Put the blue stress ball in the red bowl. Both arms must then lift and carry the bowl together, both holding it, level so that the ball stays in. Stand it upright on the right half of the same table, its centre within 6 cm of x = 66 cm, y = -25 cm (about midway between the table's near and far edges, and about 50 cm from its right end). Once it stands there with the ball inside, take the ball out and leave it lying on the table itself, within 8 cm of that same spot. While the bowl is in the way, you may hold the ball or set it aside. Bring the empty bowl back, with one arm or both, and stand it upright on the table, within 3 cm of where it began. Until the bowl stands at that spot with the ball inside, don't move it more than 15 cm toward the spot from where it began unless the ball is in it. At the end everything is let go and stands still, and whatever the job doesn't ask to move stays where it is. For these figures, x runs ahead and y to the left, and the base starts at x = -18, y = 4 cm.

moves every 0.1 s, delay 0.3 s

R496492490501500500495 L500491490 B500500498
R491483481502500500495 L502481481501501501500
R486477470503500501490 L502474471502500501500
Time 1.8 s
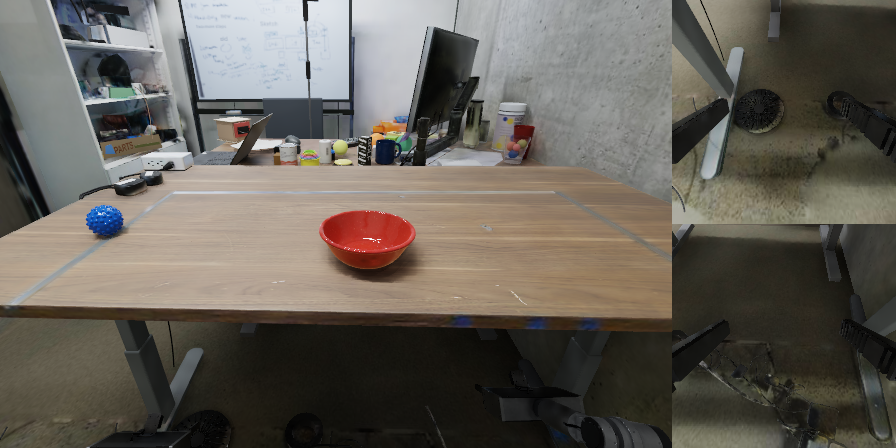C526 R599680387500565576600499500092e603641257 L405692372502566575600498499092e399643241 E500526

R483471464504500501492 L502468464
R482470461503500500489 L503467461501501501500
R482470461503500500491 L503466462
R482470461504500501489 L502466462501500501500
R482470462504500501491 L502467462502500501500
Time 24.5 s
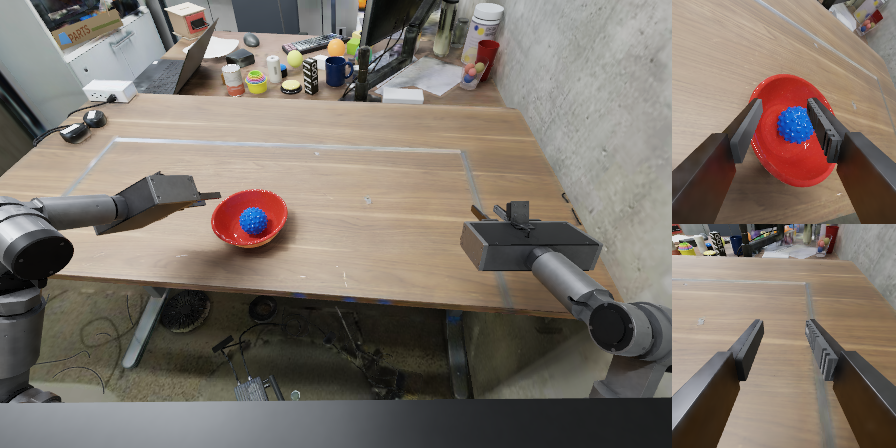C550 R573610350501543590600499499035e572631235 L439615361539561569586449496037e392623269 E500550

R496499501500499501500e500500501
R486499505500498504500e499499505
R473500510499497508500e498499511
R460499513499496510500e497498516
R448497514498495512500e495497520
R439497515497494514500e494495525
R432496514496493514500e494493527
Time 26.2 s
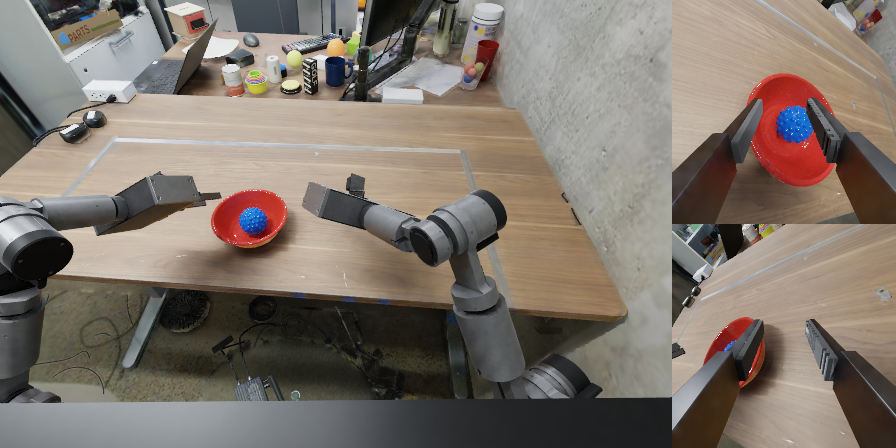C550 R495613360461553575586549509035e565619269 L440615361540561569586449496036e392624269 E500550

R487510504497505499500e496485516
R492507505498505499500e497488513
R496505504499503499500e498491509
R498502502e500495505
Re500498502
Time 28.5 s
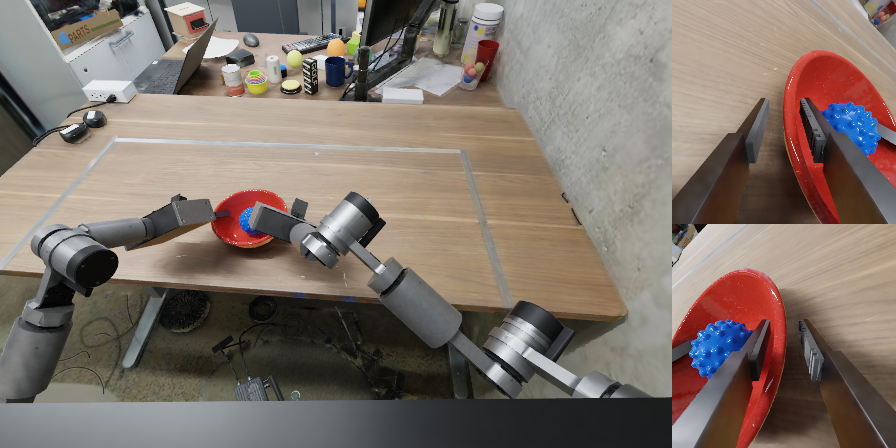C550 R472635366468561572587550496017e557609279 L439635368540560569586449496019e393628259 E500550

R500500500500500500493 L500500500500500500494
R500500500500500500493 L500500500500500500494
R500495500 L500495500
R500490500 L500490500
R503483502 L503484502
R506477504 L506477504
R504486503 L504486503
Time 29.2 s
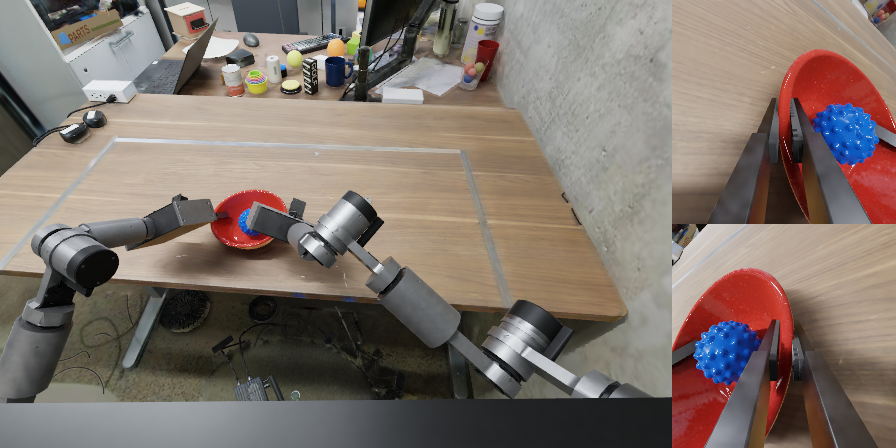C550 R471634366468562572587549496008e556608279 L439634367540561569586449496007e393628260 E500550

R501497501e498501497 L501496502
Re498502496 L500500500
hold
hold
hold
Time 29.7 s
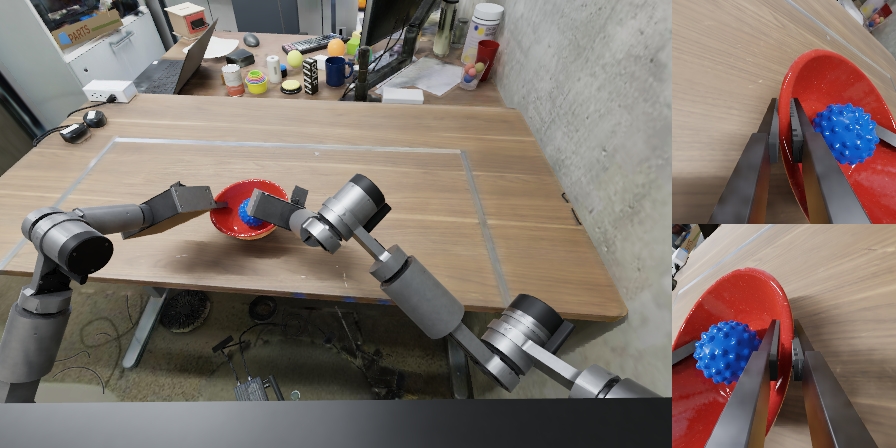C550 R473628367468562572587549496008e556606280 L441628368540561569586449496007e394626265 E500550

R508494506 L507493506
R515488511 L515488511
R521483515 L521483514
R525482516 L525481516
R528480518 L527478518
R529479520e508497507 L529477519
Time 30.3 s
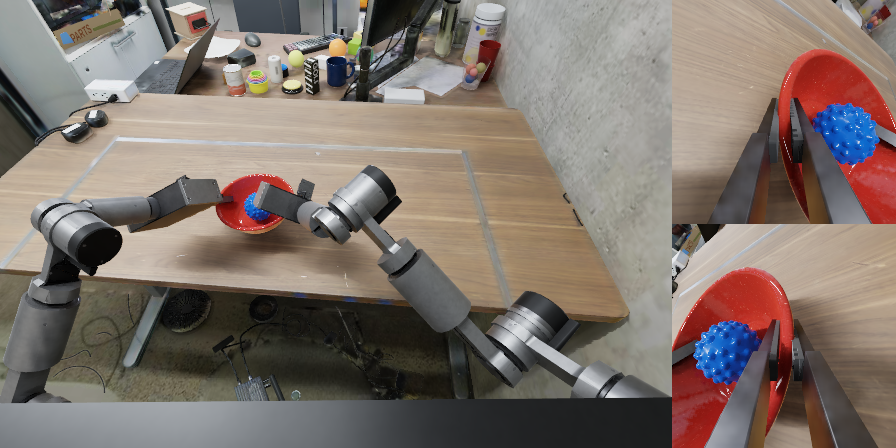C550 R477625370468562572587549496008e558606282 L445625371540561569586449496007e397624269 E500550

R529478520e506496506 L529476520
R529478519 L529476520
R527479519 L528478518
R526480518 L526479517
R523483515 L522482515
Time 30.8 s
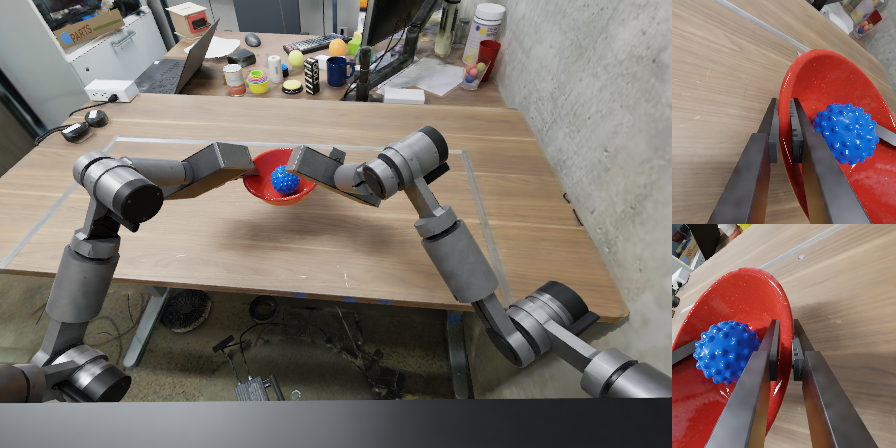C550 R492614380468562572587549496008e563604288 L460614381540561568586449495007e408616283 E500550

R519485513e500495503 L520484512
R522494515e501500500 L523493515
R526503517 L527502518
R519504512 L518502511
R518507512 L517507511
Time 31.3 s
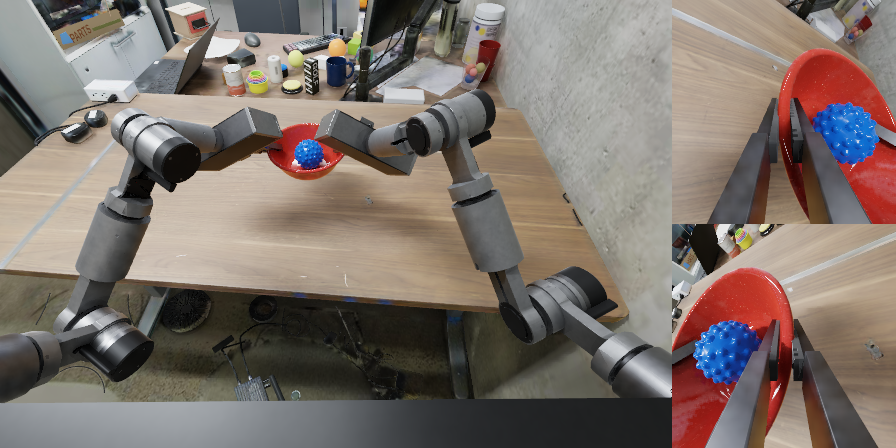C550 R505605388468562572587549496008e568601293 L473605390540561569586449495007e417607293 E500550

R524512516 L524511516
R517509511e503505497 L517508510
R516511511e501505495 L516510510
R521517515 L522516514
R516512510 L515512509
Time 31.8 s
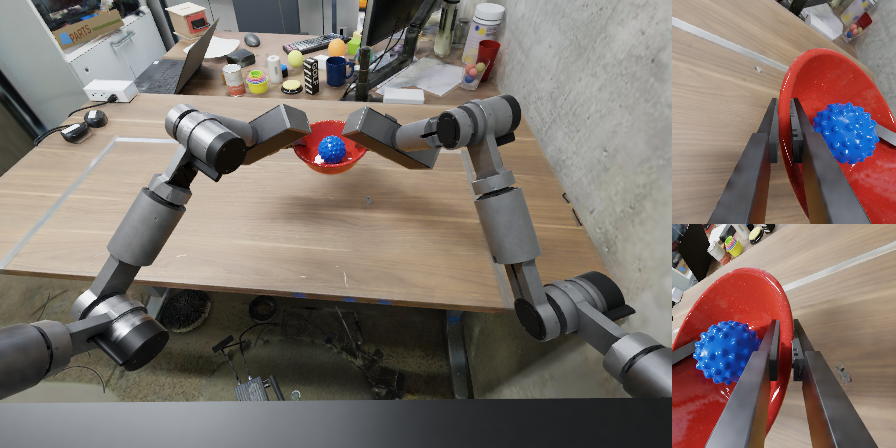C550 R517609396469562572587549496008e574602294 L485609398540561568586449496007e424602295 E500550

R515514509 L515514509
R519520513 L519520513
R514516509 L514513508
R513517508 L513515508
R517522512 L516523511
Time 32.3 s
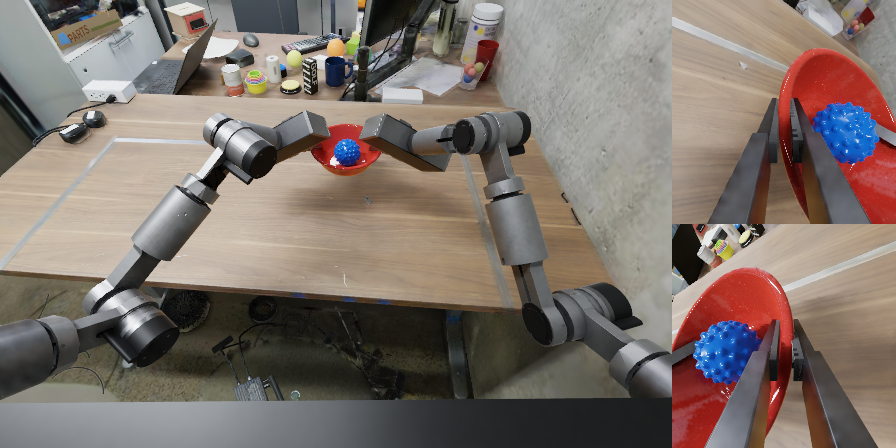C551 R521619403468562572587549497008e574607294 L489618405540561569586449496007e425601297 E500550

R512517508e501504496 L512515507
R511518507e500504495 L510517507
R513525509 L514525509
R510519506 L511517506
R504511502 L504509501
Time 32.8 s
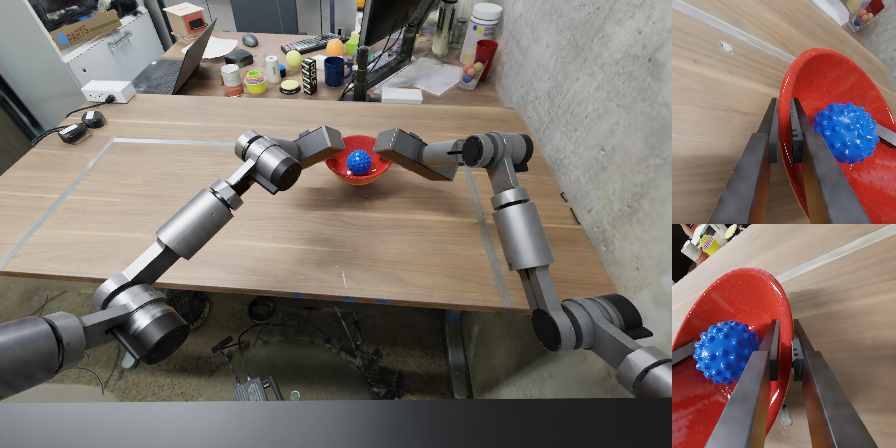C551 R528629408468562572587549497008e577609292 L496628410539561569586449496007e430598297 E500550

R500507501 L500508500
R500507500 L500508500
R501506500 L500505500
R500503500500500500528 L500502500500500500529
R500500500500500500528 L500501499500500500529
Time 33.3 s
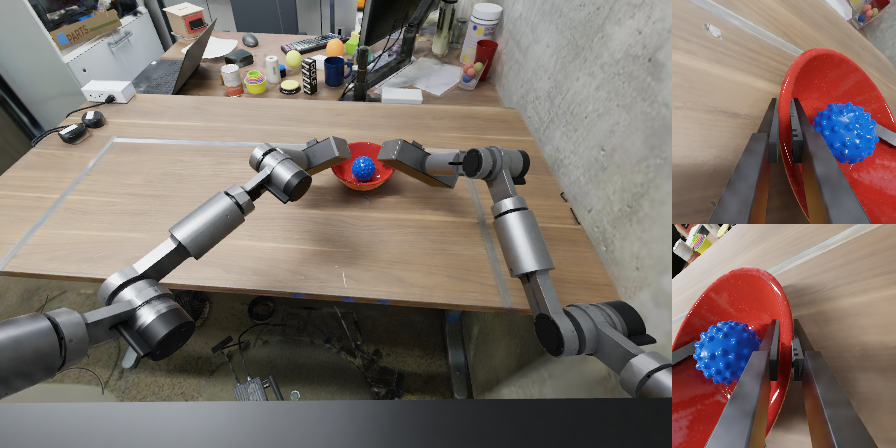C551 R531636410468561572587549497008e579611291 L499636412539561569586449496007e432596297 E500550

R500500500500500500519 L501500499500500500520
R500500500500500500506 L501500500499500500507
hold
hold
hold
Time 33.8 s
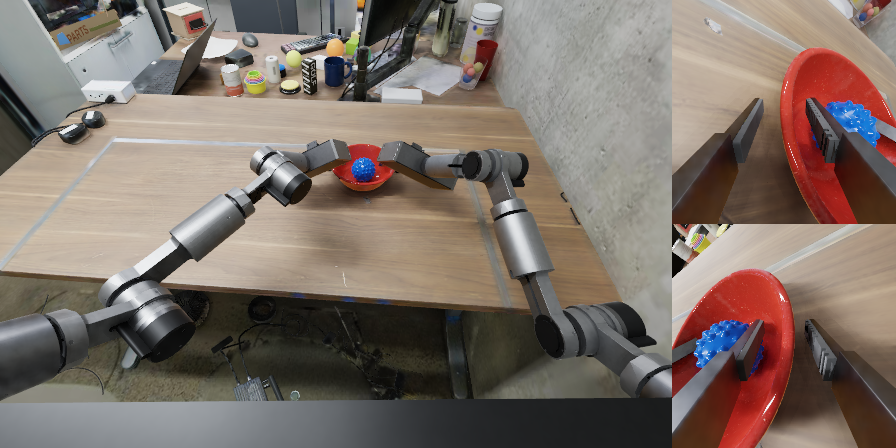C551 R531637411468561572587549497034e579611291 L499637412539561569586449496035e432597297 E500550

R507488495
R514475491
R515474492
R504483493502494497507
R495491494504488493507
R493493494504487491509
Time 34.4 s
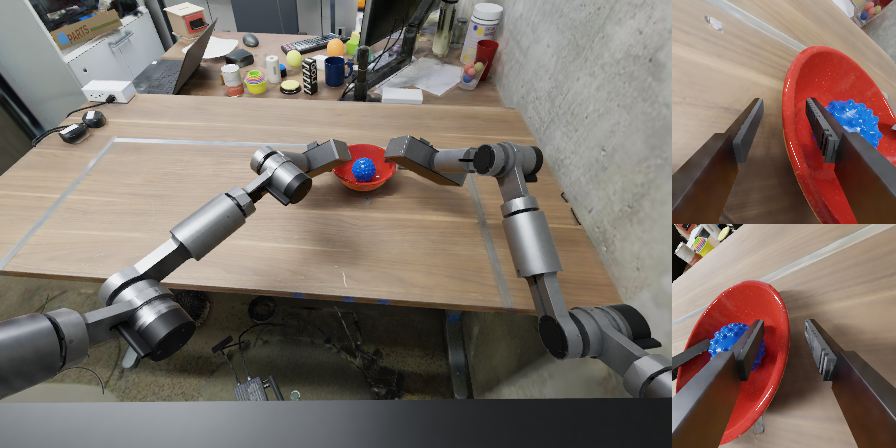C551 R535631408468562572587549497034e581612291 L499637412539561569586449497035e433596297 E500550

R492492494505487491506
R492492494505486492509
R492493493504486492507
R493492494505487491509e500496503
R492492494505487491506e499496503
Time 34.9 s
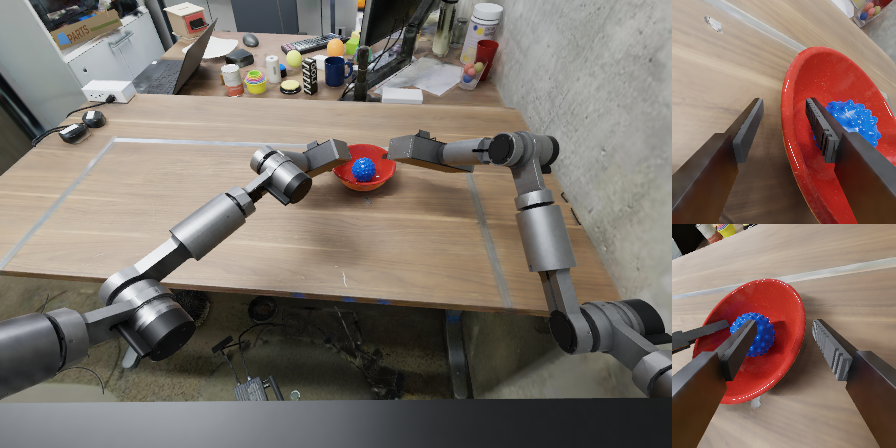C551 R533625405461561569591536520049e585611293 L499637412539561569586449497035e433596297 E500550

R493493494504487492509
R492493494505486492507
R496496496503492495500
R497496497502494496506
R495495496503492495506
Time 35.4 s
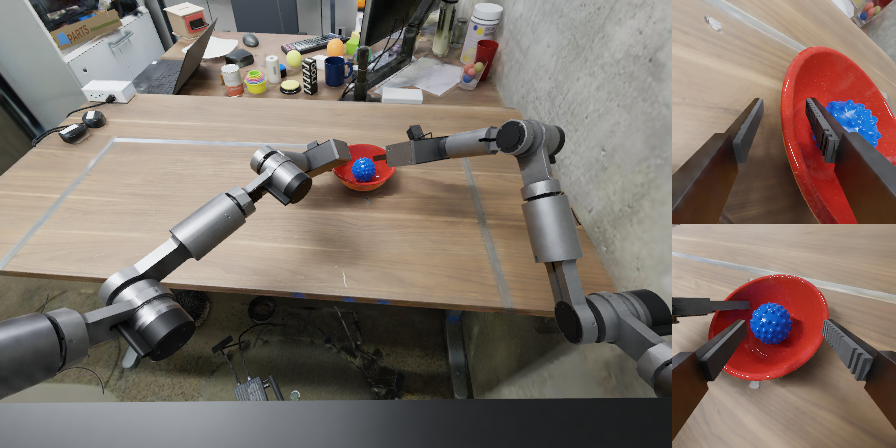C551 R528621401453561564587518547065e586608295 L499637412539561569586449497035e433596297 E500550

R495495496503492495500
R497498498501496497500e494497501
R498497499501497498507e493498501
R497496498502495497507
R497497497502494496500
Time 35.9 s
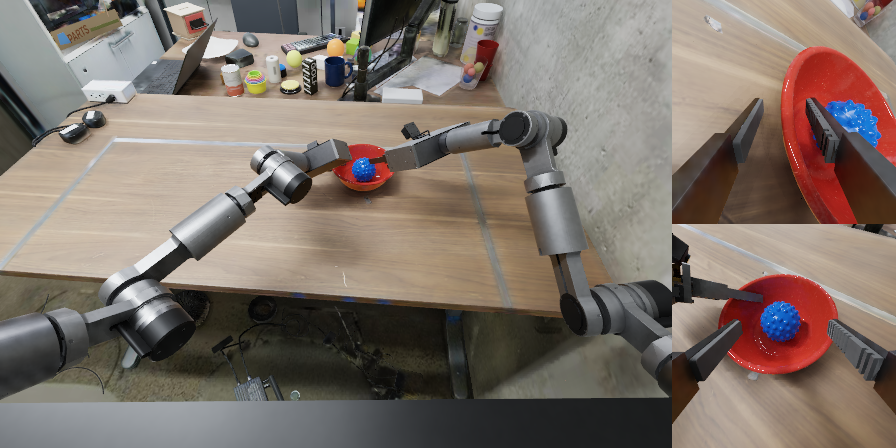C551 R526619399450563560581507559072e588606297 L499637412539561569586449497035e433596297 E500550

R497497497502495496500
R497497498501495497500
R498498499501496498500
Re494501499
Re494501498
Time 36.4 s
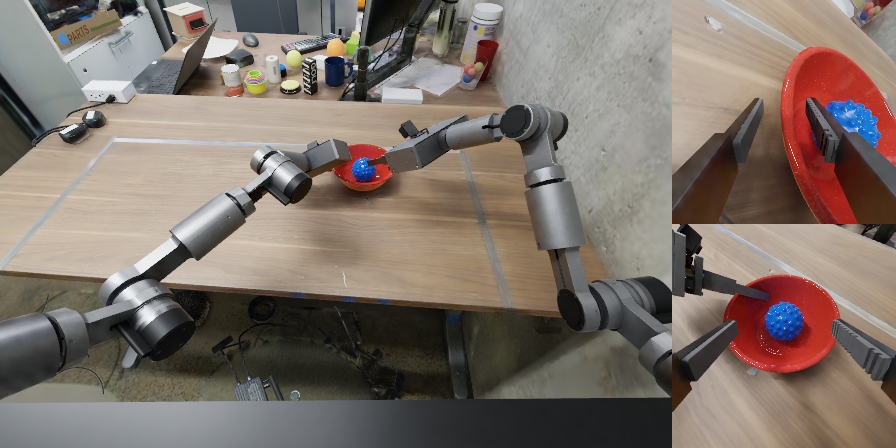C551 R525618398449564557575501566078e586605298 L499637412539561569586449497035e433596297 E500550

hold
hold
hold
R494513505499502495500 L500500500500500500489
R488526510498503490500 L500500500500500500489
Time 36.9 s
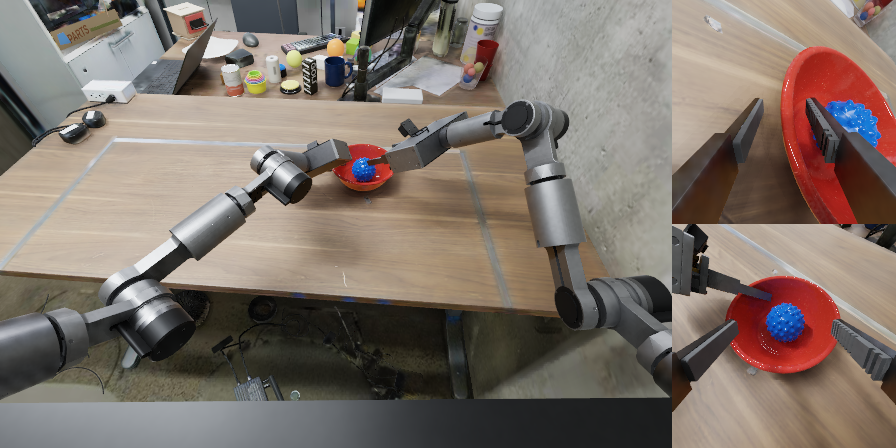C551 R524617398448564557573499568078e585604298 L499637412539561569586449497035e433596297 E500550

R492516506498502493500 L499500500500500500494
R492515507499502493500 L500500500500500500486
R488525511498503490500 L500500500500500500487
R491516507499502494500 L500499500500500500494
R492513511e486494500 L500500500500500500486
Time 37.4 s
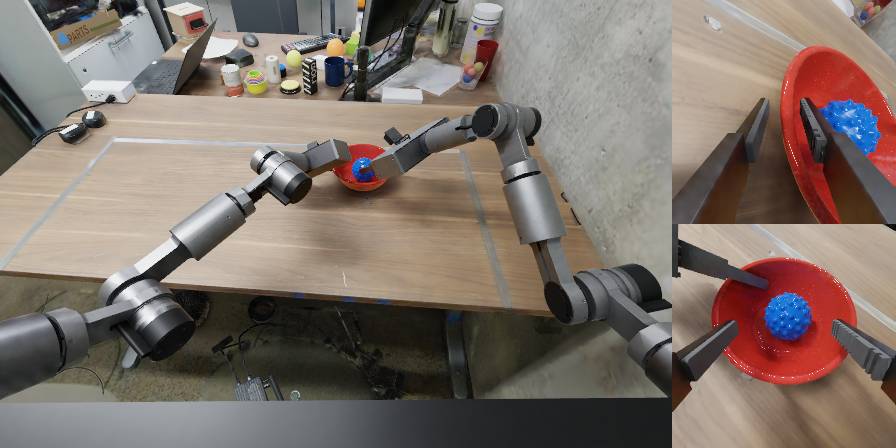C551 R521625401458571557575493565078e580601300 L499637412539561569586449496022e433596297 E500550

R490522517e483489502 L500500500500500500486
R488525517 L500500500500500500493
R492513510500500500460 L500500500500500500493
R497501502500500500460 L500500500500500500493
R499499500500499500460
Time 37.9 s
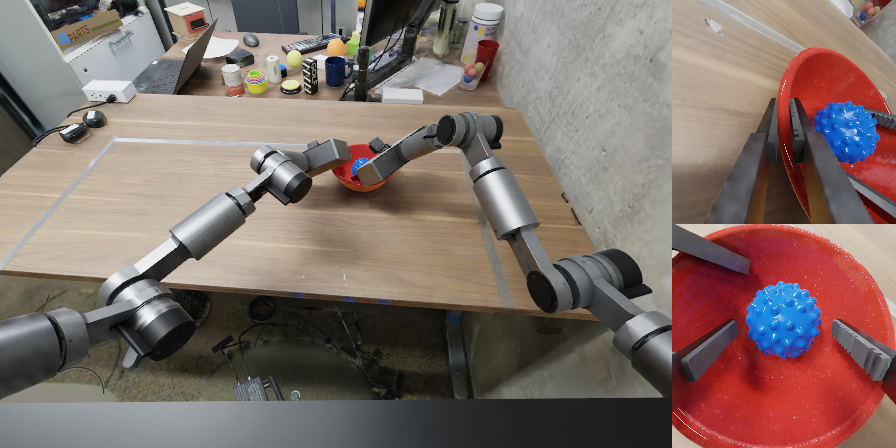C550 R521636407465574557577488563078e577595300 L504635411540561568586449495008e436594297 E500550

R500500500500499500460
R500500500500500500460
R500499500500500500460
R500499500500500500460
R503486496
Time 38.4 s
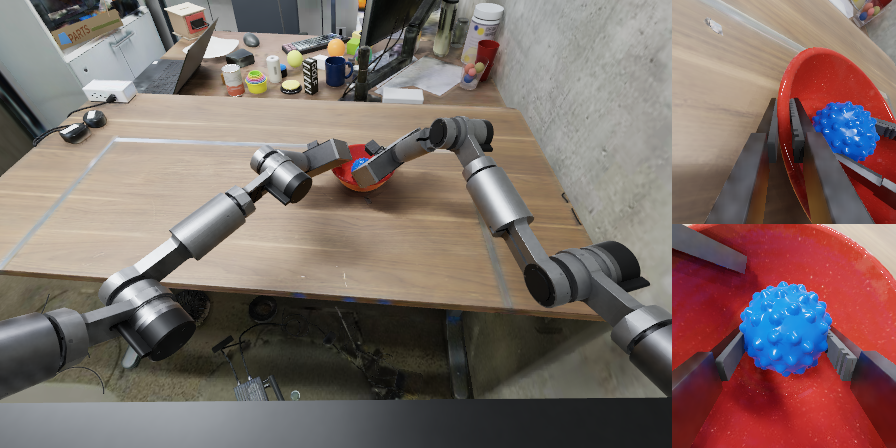C550 R519638408465575556576488564051e575592301 L504635411540561568586449495008e436594297 E500550

R506472492
R507467492
R504481496
R510485494500499503490
R518477490501498506490e509514493
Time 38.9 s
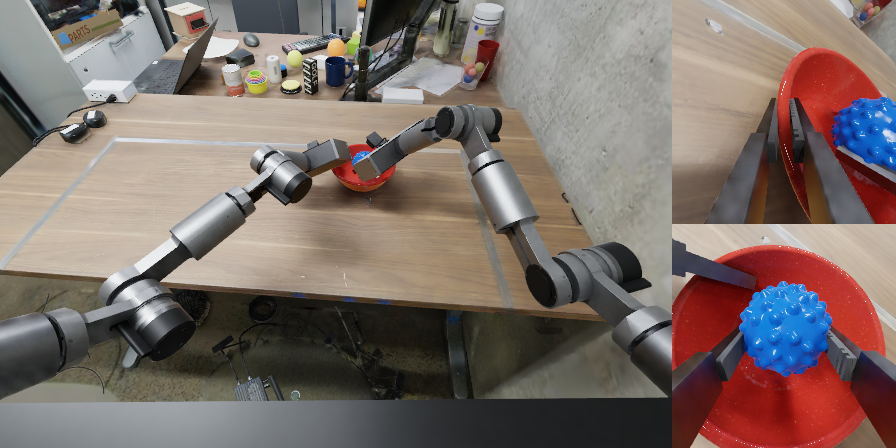C550 R520630406464574556576488564051e576593301 L504635411540561568586449495008e436594297 E500550

R515484492501499505490e504511494
R515484491501499505490 L497490498
R520476488501498507490 L494480496
R524472488501498508490 L482472488
R524472487501498508490 L472467481
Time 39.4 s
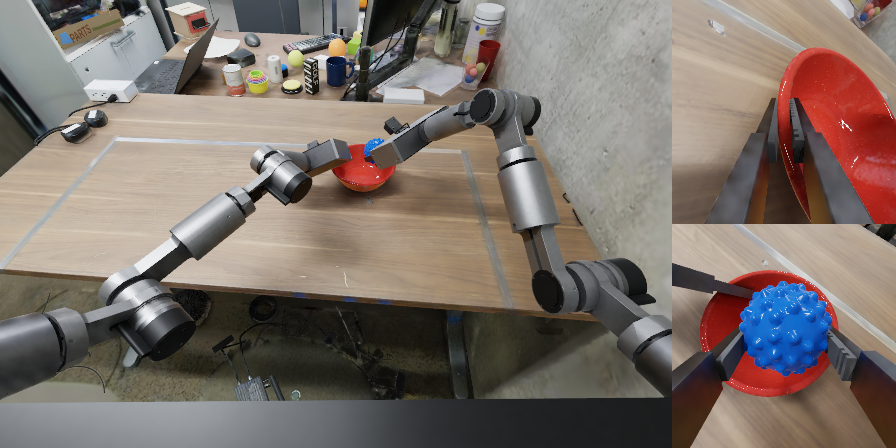C550 R526619402458571557575493565051e580596299 L504635410540562568586449496008e436595297 E500550

R514485493501499504490 L482484488
R503498499 L495499497
L500500500
hold
hold
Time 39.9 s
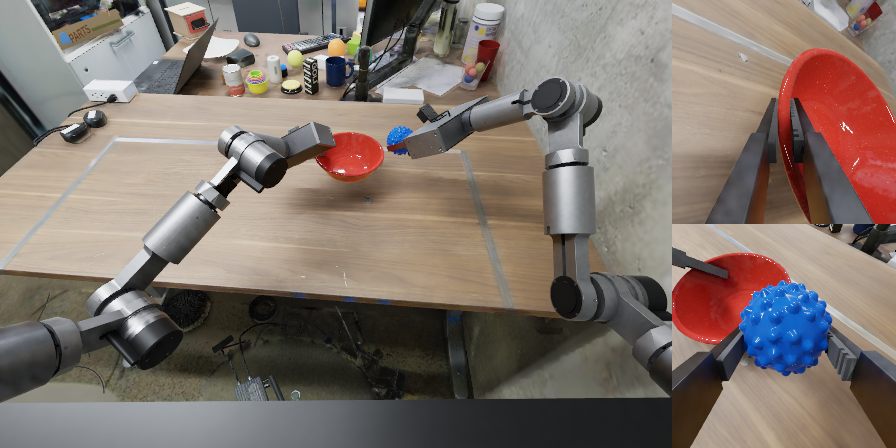C550 R537608397449565557574500567051e587599298 L495623405539562568586449496008e430600295 E500550

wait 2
L498500499e500502498
L494500495500500499493e498506495
L488501491499500498493e496512492
L482502487498501498493e496515488
L474503483498501497493e494519485
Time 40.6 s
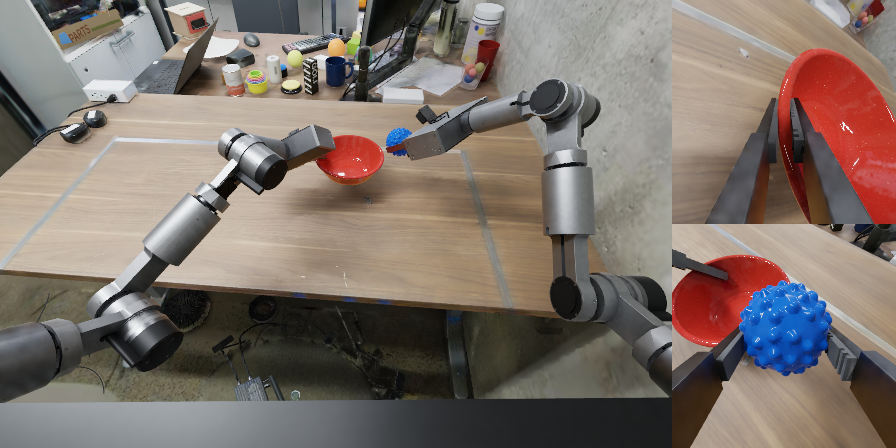C550 R537608397449565557574500567051e587600298 L495623404540562568586449496008e430601294 E500550

L467503479498500497493e492522481
L460504476498500498493e492523478
L454505473e492524475
L450506470e492524473
L448507467e492522472
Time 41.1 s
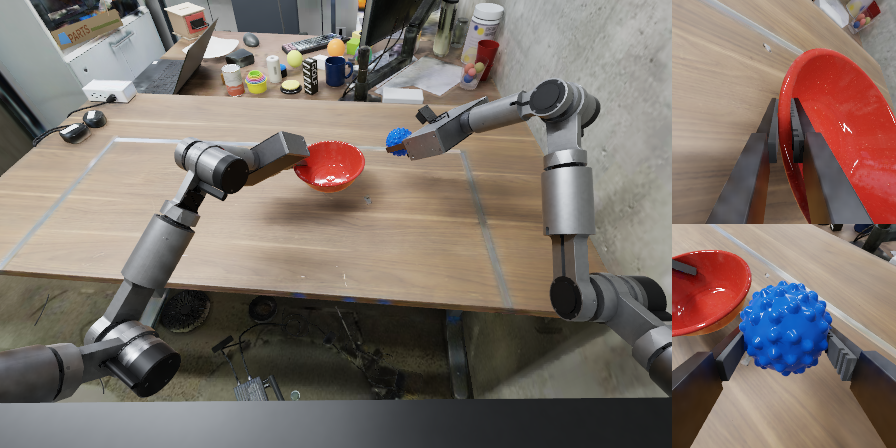C550 R537608397449565557574500567051e587600298 L481623396543561566584445496008e427611287 E500550

L449506465501499501493e492520472
L453506466501499502493e492518473
L458506468501499503493e493514476
L465504472501499503493e495511479
L474504478e496508485
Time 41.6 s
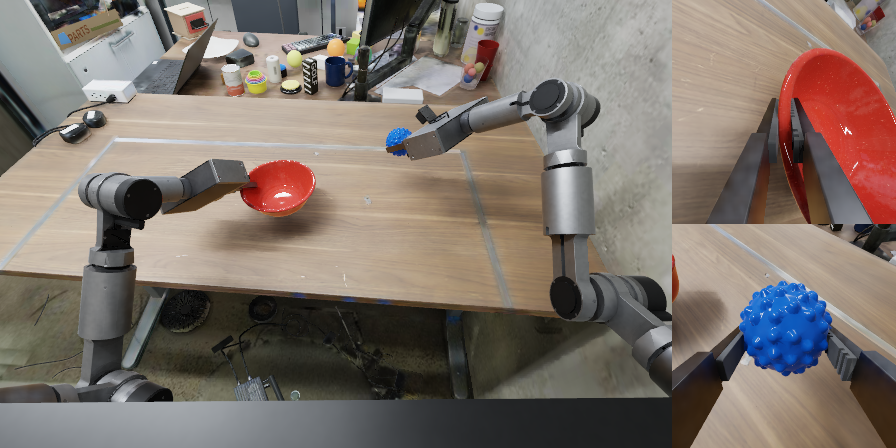C550 R537608397449565557574500567051e587600298 L453625379542561567584446496008e423622273 E500550

L486502487500500501493e498504491
L496501495e500502496
hold
hold
hold
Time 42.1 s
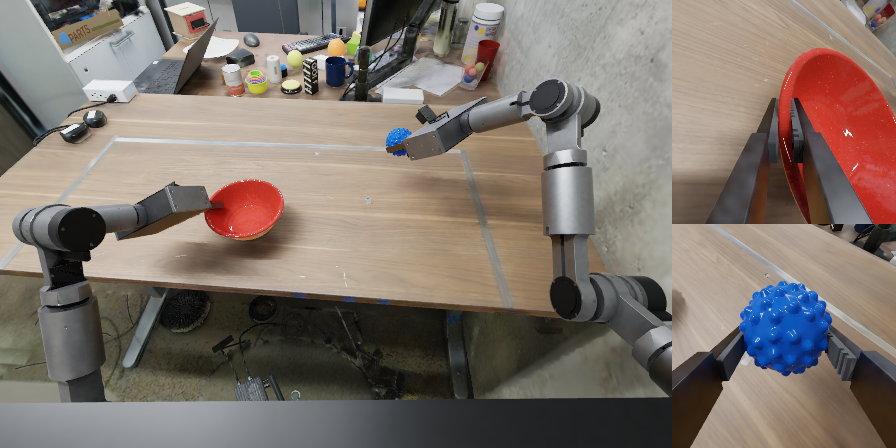C550 R537608397449565557574500567051e587600298 L439627367539562568586449497008e420627265 E500550

hold
R494510504 L500502500
R488520508 L500504500
R486525508 L500506500
R487525508 L500506500
R487524509 L500506500
R486524509 L500505500
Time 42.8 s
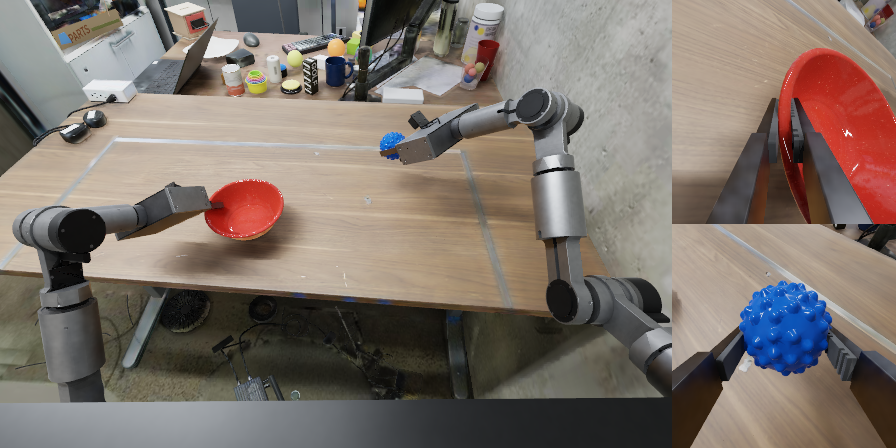C550 R533614399449564557574500567051e585600297 L439627368539561569586449496008e420627264 E500550

R486524508 L500506500
R488521507 L500505500
R492514505 L500503499
R494511504 L500503500
R493511504 L500503500
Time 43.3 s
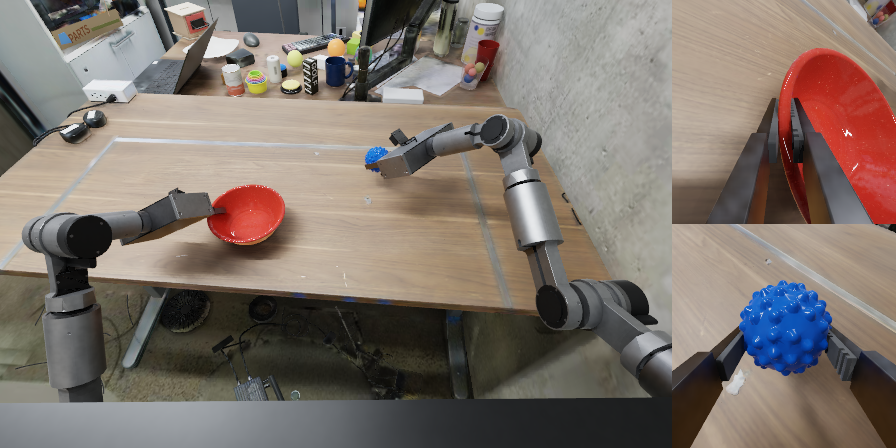C550 R526627404449565557574500567051e582601296 L439631367539562568586449496008e420628262 E500550

R494510504 L500502500
R495508503 L500502500
R496505502
R497504501
R498503501e494499498 L500503500
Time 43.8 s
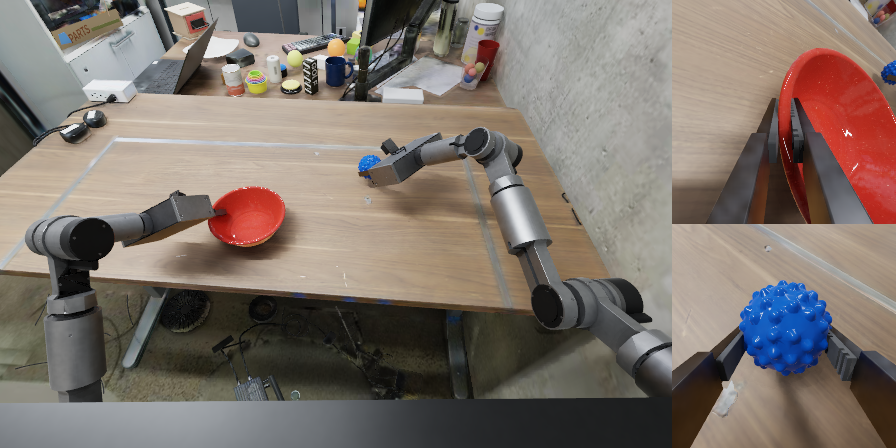C550 R523634406449565556574500567050e580601296 L439632367539561568586449496008e420628261 E500550

R499504501e494500498 L500505500
R498505500 L500505500
R499505500 L500505500
R499504500 L500504500
L500502499
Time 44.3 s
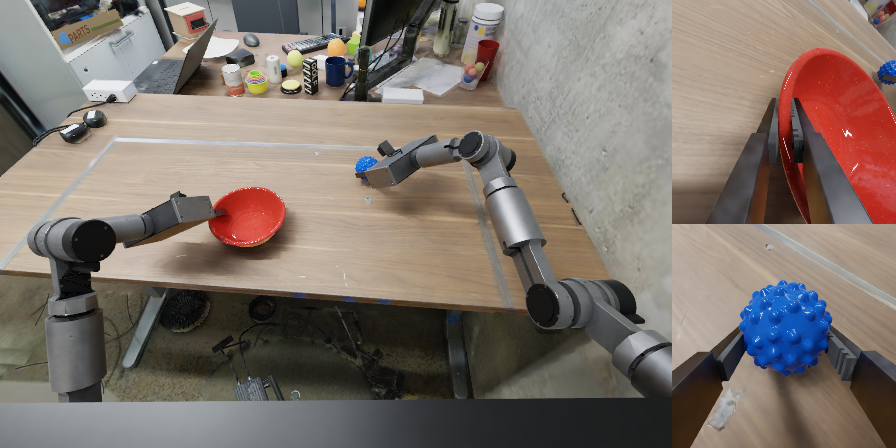C550 R521636407449565557574499567050e578600296 L439633368539561569586449496008e420629260 E500550

hold
hold
hold
R500500500500500500528 L500500500500500500528
R500500500500500500528 L500500500500500500528
R500500500500500500522 L500500500500500500520
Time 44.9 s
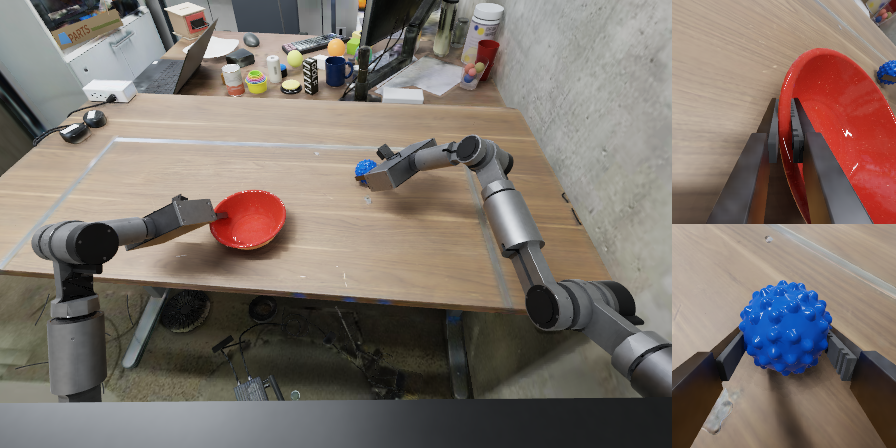C550 R521638407449565556574499567050e578601296 L439635367539561568586449496008e420629259 E500550

R500500499500500500509 L500500500500500500507
hold
hold
hold
R510482490 L489481495
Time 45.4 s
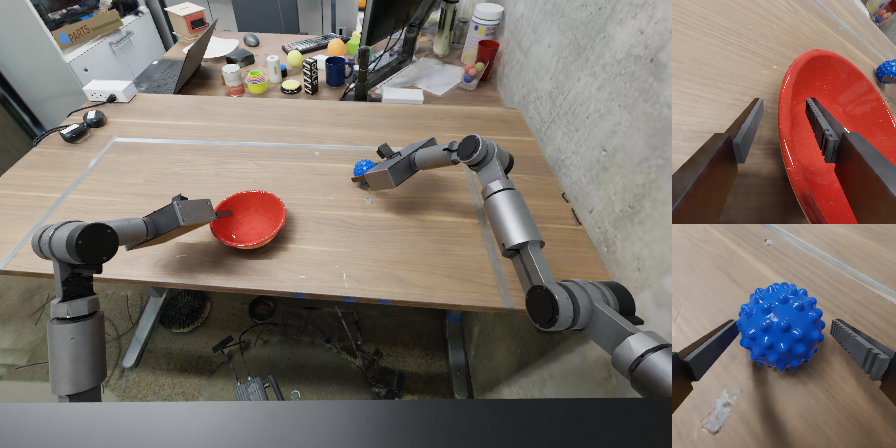C550 R521637407449565557574499567077e578601296 L439635367539561568586449496035e420629260 E500550

R519465479 L478462490
R522462476500500500508 L477458483501500501520
R522461476500500500508 L479460476501500501520
R522461476500500500510 L480461474500500500529
R522461476500500500507 L480461474500500500519
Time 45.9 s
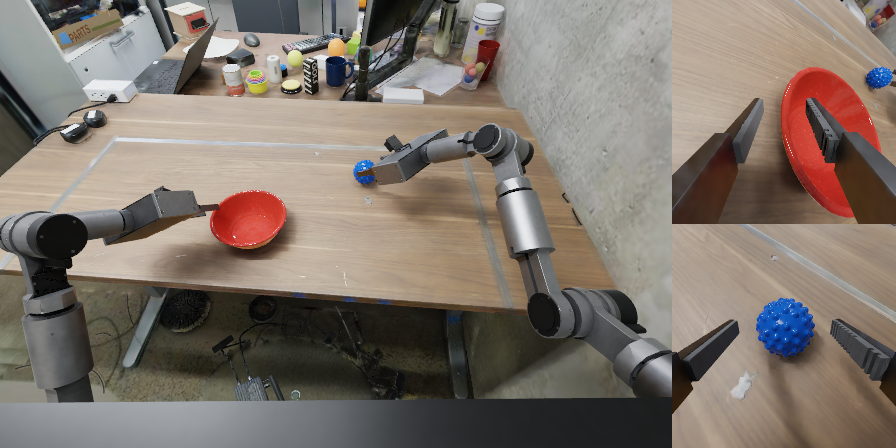C550 R524628402448564557574499568077e579603294 L434627365540561568586449496035e417628263 E500550

R513478487 L488478486501500500510
R503496497 L497495498
hold
hold
hold
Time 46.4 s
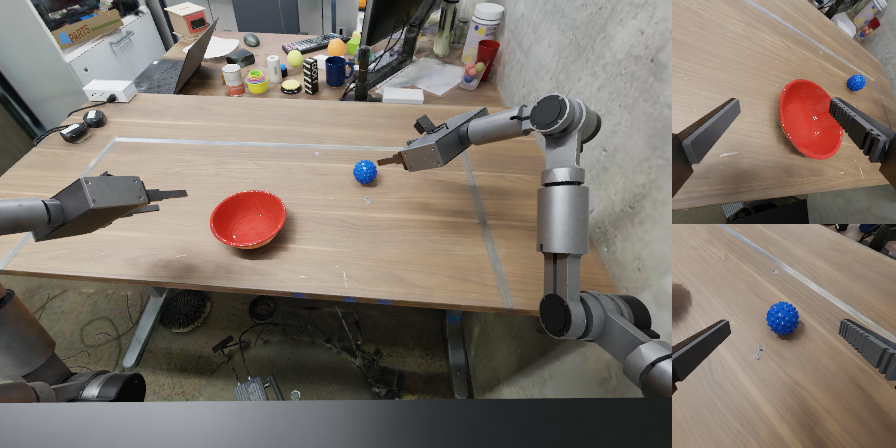C550 R535610391448564557574500567091e584604294 L424608353539560570586449496074e411623273 E500550

hold
hold
hold
hold
hold
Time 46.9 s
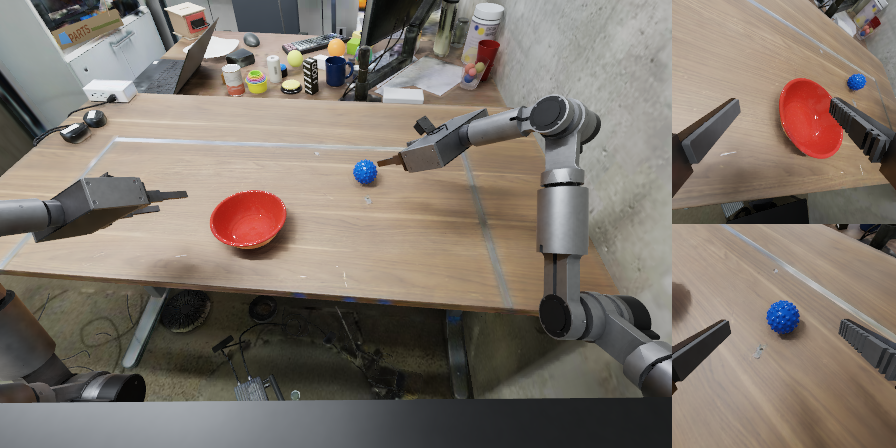C550 R535610391448564557574500567091e584605294 L424608353539560569586449496074e411623273 E500550

hold
hold
hold
hold
hold
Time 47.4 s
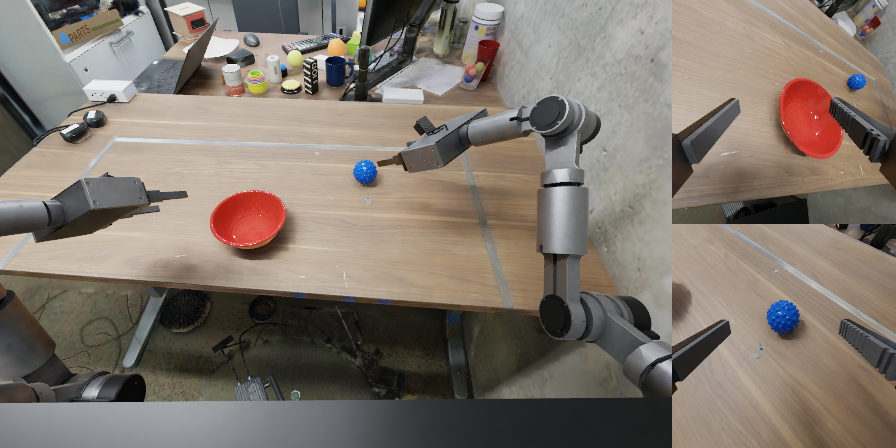C550 R535610391448564557574500567091e584605294 L424608353539560569586449496074e411623273 E500550

hold
